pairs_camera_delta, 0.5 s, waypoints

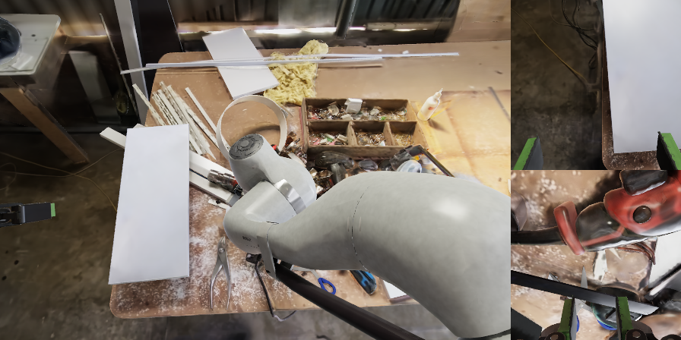R 72 162 806, 26 60 76, 49 -76 43, 34. L -410 73 537, -2 3 100, 100 -6 3, 88. Camera 886, 0 -48 -88

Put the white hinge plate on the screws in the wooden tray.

R: position x=+20 y=+47 z=+64 rotation rx=+2.5 ry=-3.5 rz=+1.6 | L: grip=+1
